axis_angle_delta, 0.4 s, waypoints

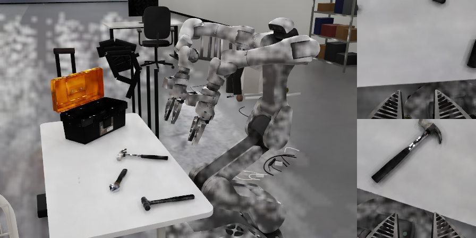R 275 -115 151, 34 8 -94, 24 -97 0, 47. L 289 171 152, 34 -5 -94, -13 -99 0, 44. Base. Camera 995 1573 824, -39 -85 -34, -91 41 0

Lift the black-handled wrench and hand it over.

right position: 0.0 0.0 0.0; rotation: -0.96 -0.26 0.08 0.1; gripper: 4.8
left position: 0.0 0.0 0.0; gripper: 4.5
base: 2.0 0.3 0.4
